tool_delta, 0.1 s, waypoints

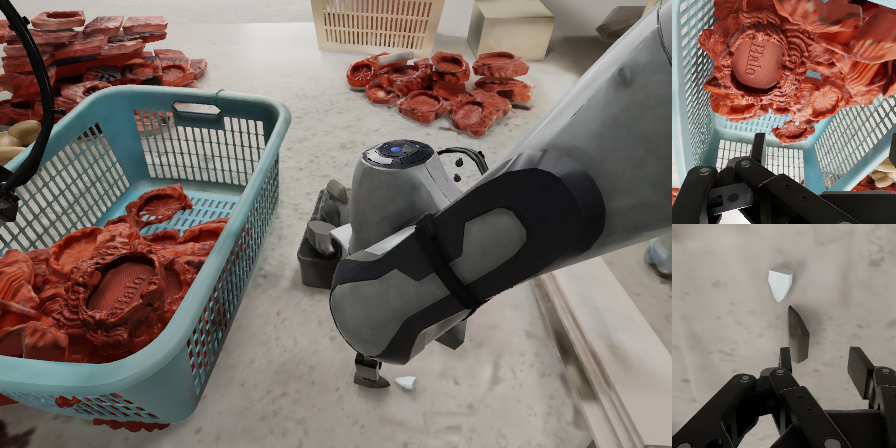R 56 585 369, 0 100 -2, -31 -2 -95, 46. L -348 282 330, -3 88 47, -100 0 -7, 88. Camera 672, 0 66 75, 100 0 0

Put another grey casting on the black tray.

R494493504502500498500
